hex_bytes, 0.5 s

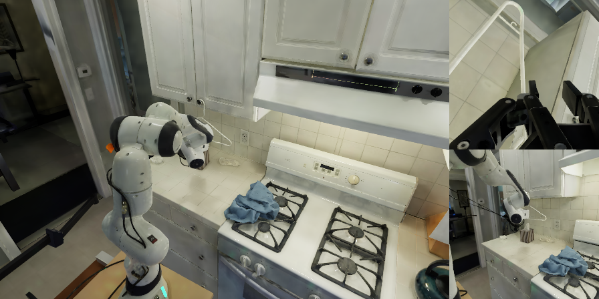R -211 618 1265, -23 -9 97, -60 -77 -21, 30. Camera 980, 0 52 86, 100 0 0

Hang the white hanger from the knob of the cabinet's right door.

857858760800800800A37
